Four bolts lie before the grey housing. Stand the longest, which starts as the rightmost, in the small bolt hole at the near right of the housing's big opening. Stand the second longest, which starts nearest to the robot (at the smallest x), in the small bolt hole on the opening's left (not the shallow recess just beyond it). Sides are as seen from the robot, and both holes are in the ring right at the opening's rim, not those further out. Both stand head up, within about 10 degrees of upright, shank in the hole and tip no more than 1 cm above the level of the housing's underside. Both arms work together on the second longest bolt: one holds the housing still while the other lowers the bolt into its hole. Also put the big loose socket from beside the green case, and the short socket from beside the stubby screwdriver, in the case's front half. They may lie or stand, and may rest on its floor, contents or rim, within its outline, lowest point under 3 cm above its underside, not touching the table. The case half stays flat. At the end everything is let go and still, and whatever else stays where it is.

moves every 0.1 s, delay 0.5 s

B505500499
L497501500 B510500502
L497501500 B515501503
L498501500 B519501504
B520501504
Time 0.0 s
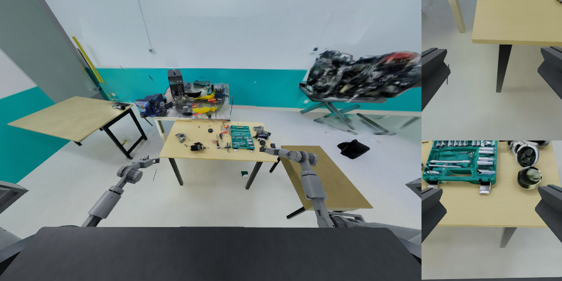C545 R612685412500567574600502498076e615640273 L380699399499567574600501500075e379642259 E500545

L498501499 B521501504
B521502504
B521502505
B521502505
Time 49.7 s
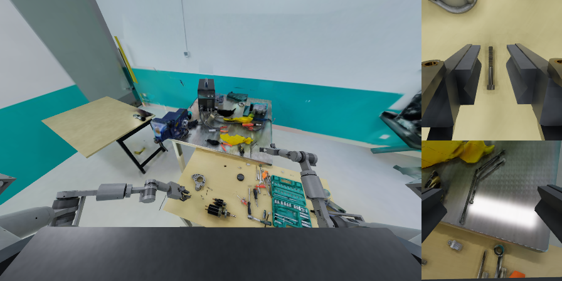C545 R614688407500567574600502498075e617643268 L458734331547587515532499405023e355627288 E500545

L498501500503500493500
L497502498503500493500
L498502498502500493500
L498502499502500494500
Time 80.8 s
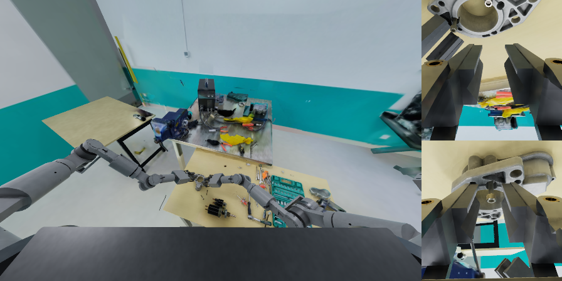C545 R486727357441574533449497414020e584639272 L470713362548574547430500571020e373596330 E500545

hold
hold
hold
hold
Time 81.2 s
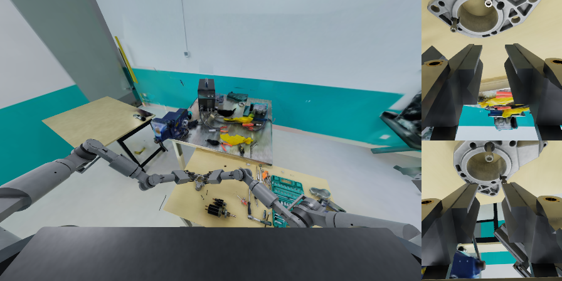C545 R485715357440573533449498414020e586640271 L470713362548574547430500571020e373596330 E500545

R503500498502497498500e503501500
R509501493505490494500e510502504
R518502487509480487500e519503510
R531506480513471481500e527503514
R544510473514464476500e535502517
R559517465513460472500e540501520
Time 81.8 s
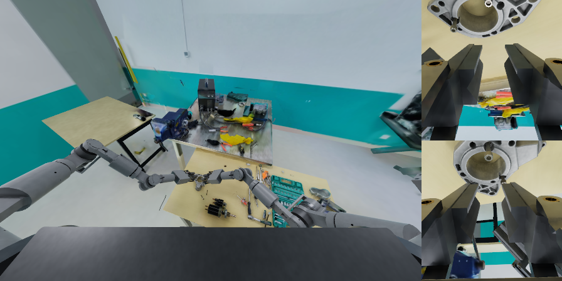C545 R486715357441574533450499413020e588640272 L470713362548574547430500571020e373596330 E500545

R573519462512457470500e543499520
R586521461510457468500e544496518
R593519463507459468500e543494517
R594514467504463471500e540492515
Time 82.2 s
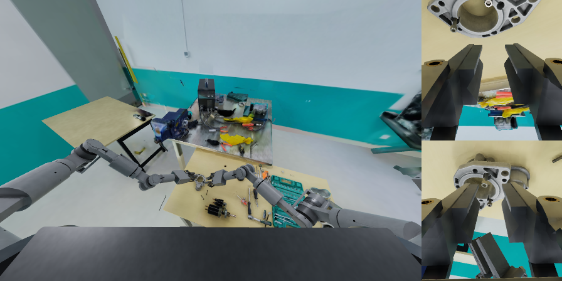C545 R498719347450584523493522403020e598641276 L470713362548574547430500571020e373596330 E500545

R585508473501469475500e535492512
R568504480500478480500e525493509
R541501489500487488500e515496505
R516501496500495496500e507498502
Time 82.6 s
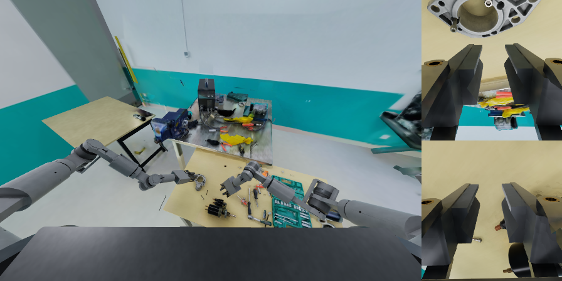C545 R532727330481597514563522426020e615640283 L470713362548574547430500571020e373596330 E500545

R503500500
hold
hold
hold
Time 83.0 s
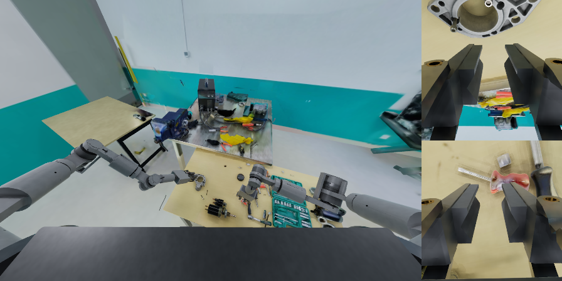C545 R561729321506599512588500453020e626637287 L470713362548574547430500571020e373596330 E500545

R502503504498499500500e500499501
R508509515495496501500e503497505
R511512524494494503500e506495507
R510509521495496503500e506496505
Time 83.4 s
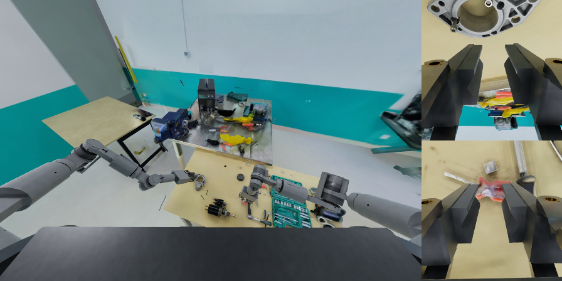C545 R562729321506599512589500454020e628637288 L470713362548574547430500571020e373596330 E500545

R505503510e502498502
R501500502
hold
hold
hold
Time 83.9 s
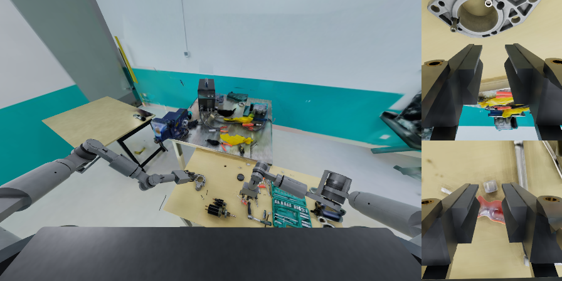C545 R566733328503600505592499461020e629636290 L470713362548574547430500571020e373596330 E500545

R499502500500500500507
R499503500500500500507
R499503500500500500506
R500503500
R499503500
R499503500
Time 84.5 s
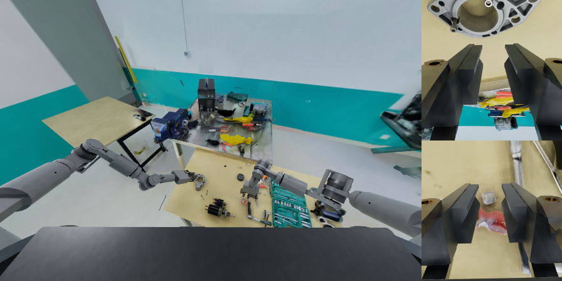C545 R566734329503600505592499460022e629635290 L470713362548574547430500571020e373596330 E500545

R499503500
R499503500
R500504500
R500503500
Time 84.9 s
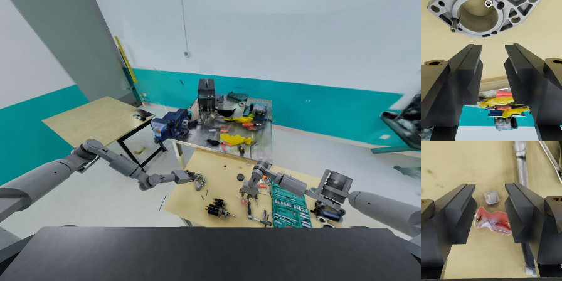C545 R565735329502600504592500460026e629636290 L470713362548574547430500571020e373596330 E500545

R500503500
R500503500
R500503499
R500503500
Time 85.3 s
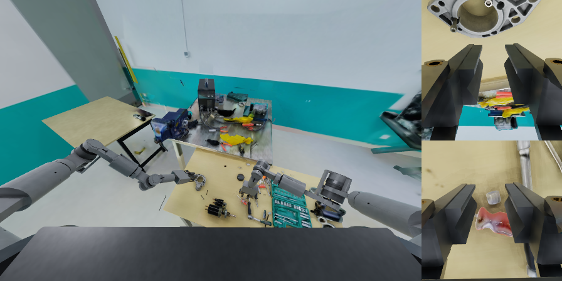C545 R565736329502600504592500460026e628636290 L470713362548574547430500571020e373596330 E500545

R500503500
R500504500
R500504500
R499503500
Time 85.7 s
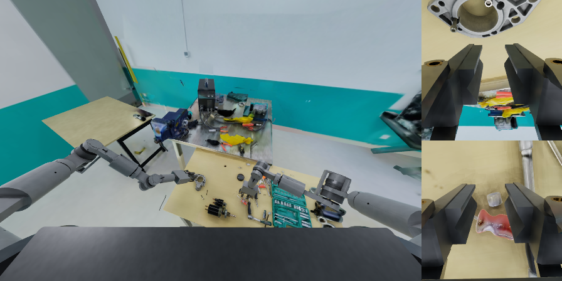C545 R565737329502600505592500460026e628636290 L470713362548574547430500571020e373596330 E500545

R500503500
R500502500
R500502500
R500502500
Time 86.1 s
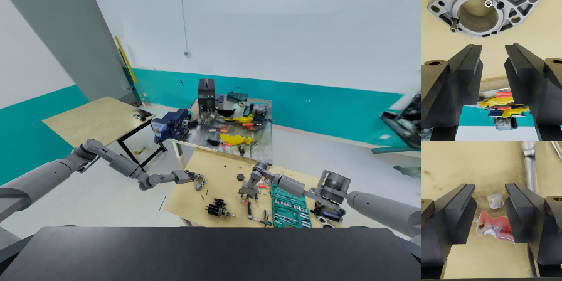C545 R564738329502600505592500460026e627636289 L470713362548574547430500571020e373596330 E500545

R500502500
R500502500
R500502499
R500502500
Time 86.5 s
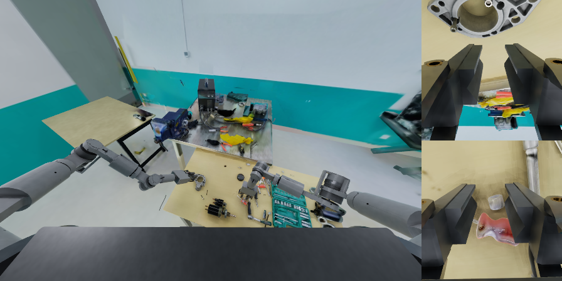C545 R564739329502600505592500460026e627636289 L470713362548574547430500571020e373596330 E500545

R500503500
hold
hold
hold
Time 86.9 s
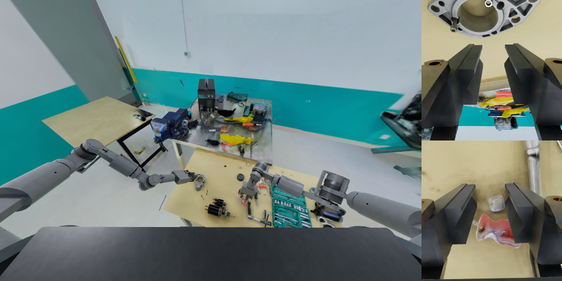C545 R564740329502600505592500460026e627636289 L470713362548574547430500571020e373596330 E500545

hold
R500500500500500500474
R501500500500500500474
R501500500500500500484
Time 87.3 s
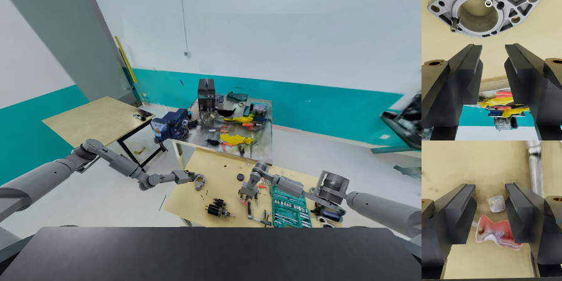C545 R564740329502600505592500460026e626636289 L470713362548574547430500571020e373596330 E500545

R500500500500500500488
R500500500500500500488
R500500500500500500488
R500489500
R500478500
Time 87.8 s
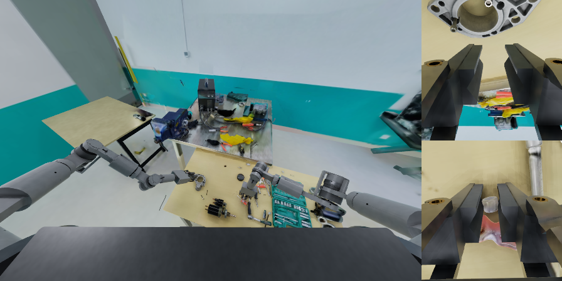C545 R564741329502600505592500460012e627636289 L470713362548574547430500571020e373596330 E500545

R501464500
R500453501
R500449501
R500449501
R501461501
R501471501
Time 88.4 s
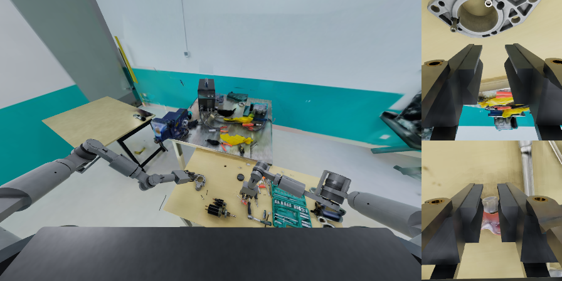C545 R565732328503600505592499461012e628635291 L470713362548574547430500571020e373596330 E500545

R500485501
R500496501
hold
hold
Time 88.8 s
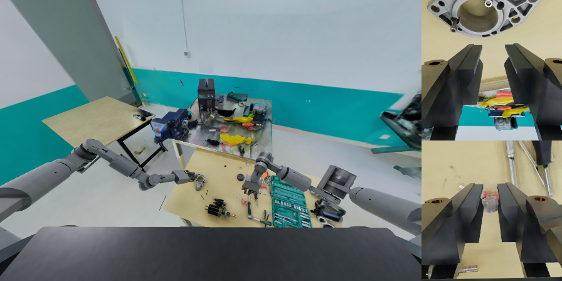C545 R564712329502600505592500461012e631633295 L470713362548574547430500571020e373596330 E500545

R507506497e508501494
R526521490499500502490e528503480
R552537480e552502462
R575546470499500501490e568496447
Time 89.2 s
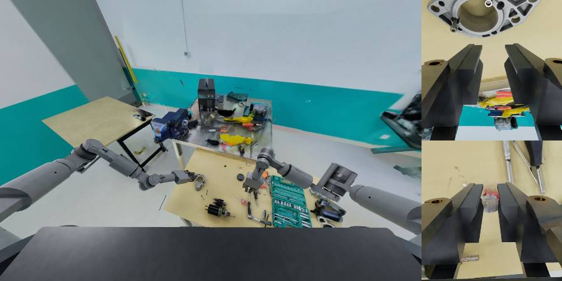C545 R565709329503600505592499461012e634632295 L470713362548574547430500571020e373596329 E500545

R589544461499498500490e575486439
R596535456500497499490e574474438
R590524457501496498490e565467444
R573514464501496498490e549467457
R545506477500497498490e529477475
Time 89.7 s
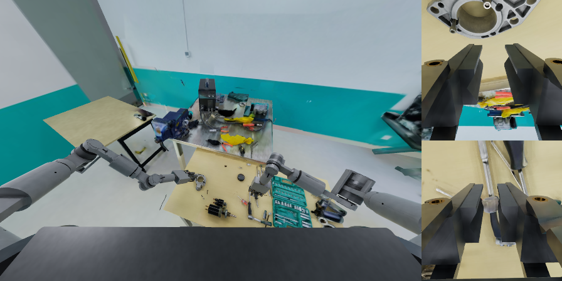C545 R583722322500600504592502461012e649630282 L470713362548574547430500571020e373596330 E500545

R519502490e511491490
R503500499
hold
hold
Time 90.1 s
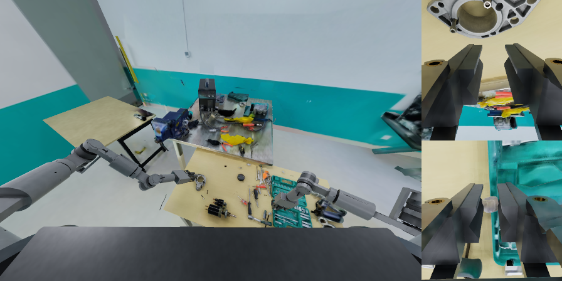C545 R619733304501600505594500467012e673622262 L470713362548574547430500572020e373596330 E500545

hold
R500501500
R500503500
R500503500
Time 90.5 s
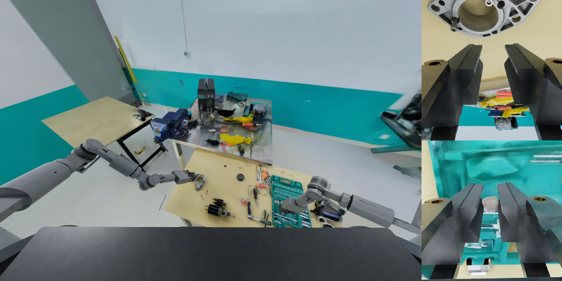C545 R623733302502600505595499468012e678617258 L470713362548574547430500571020e373596330 E500545

R500503500
R500503500
R500503500
R500503500
R500503500
R500503500
R500502500
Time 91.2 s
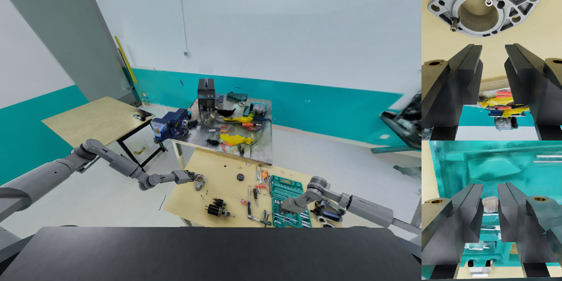C545 R623734303502600505595500468012e678618257 L470713362548574547430500571020e373596330 E500545

R500502500
R500502500
R500502500
R500502500
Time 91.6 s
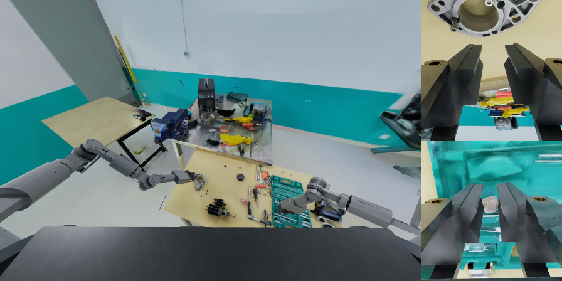C545 R623735303502600505595500468012e678618257 L470713362548574547430500571020e373596330 E500545

R500503500
R500503500
R500502500
R500502500
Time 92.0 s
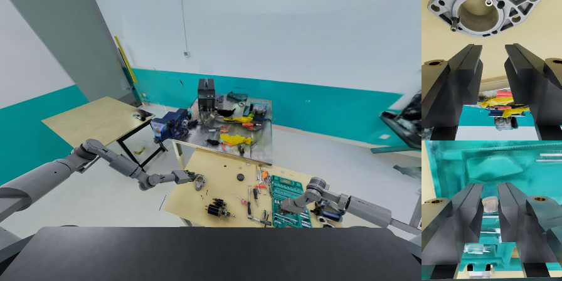C545 R623736303502600505595500468012e677619257 L470713362548574547430500571020e373596330 E500545

R500502500
R500502500
R500502501
hold
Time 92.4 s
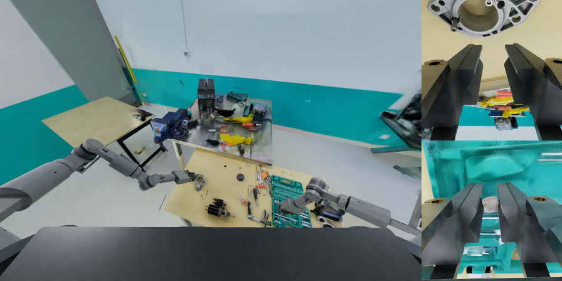C545 R623737302502600505595500468012e677619257 L470713362548574547430500571020e373596330 E500545

hold
hold
hold
R500500500500500500514
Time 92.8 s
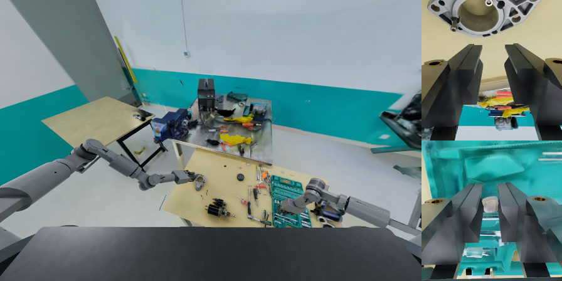C545 R623737302502600504595500468012e677619257 L470713362548574547430500571020e373596330 E500545

R500500500500500500513
R500500500500500500512
hold
R500492500
R500484500
R500475500
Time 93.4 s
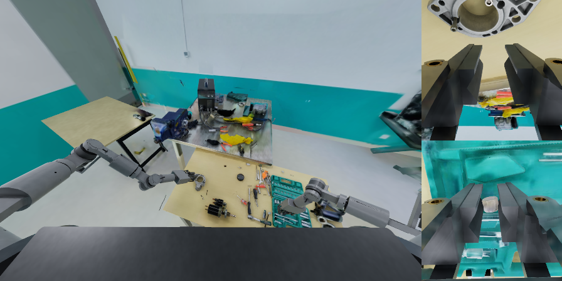C545 R623738303502600504595500468021e677619257 L470713362548574547430500571020e373596330 E500545

R500468500
R501473501
R501480501
R501490500
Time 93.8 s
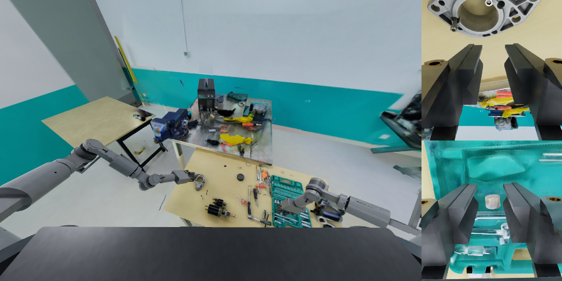C545 R623735303502600505595500469023e678618258 L470713362548574547430500571020e373596330 E500545

R500497500
hold
hold
hold
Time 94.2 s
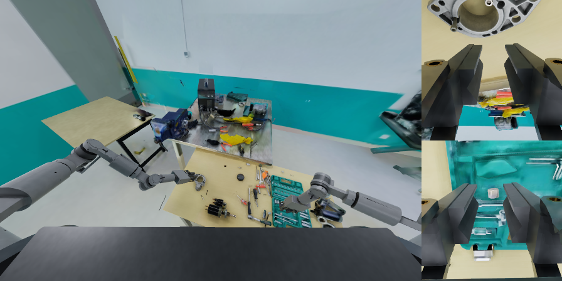C545 R623723303502600505595500469023e681615259 L470713362548574547430500571020e373596330 E500545

R492504497500502500500e494507500
R470513490501505499500e477524501
R445519484503507498500e457541502
R429516484505508498500e444546503
R431508490506507499500e445540503
R451501495505504500500e461525502
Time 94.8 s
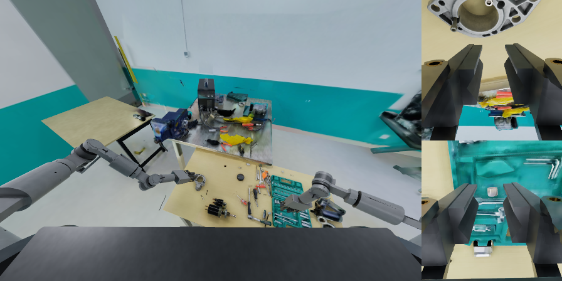C545 R622723302502600505594500467023e678617259 L470713362548574547430500571020e373596330 E500545

R480499499e483510501
R496500500
hold
hold
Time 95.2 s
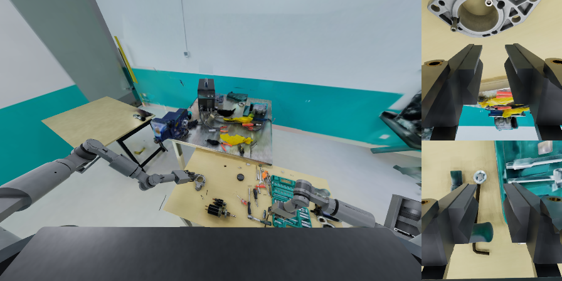C545 R597729296506599510589500455023e664629259 L470713362548574547430500571020e373596330 E500545

hold
R503506503496500501500e500500502
R506516508490500504500e502498504
R506517511490501505500e503497505
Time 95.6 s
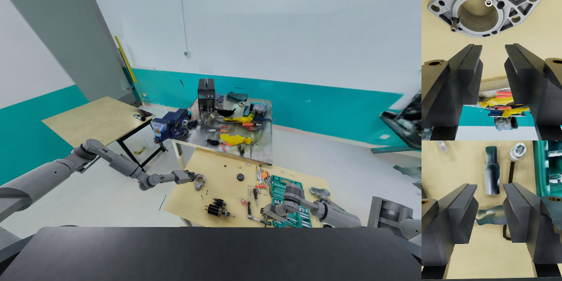C545 R592729296506599512589501454023e657634260 L470713362548574547430500571020e373596330 E500545

R503508506496501503500e502498502
hold
hold
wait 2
R500501500500500500507
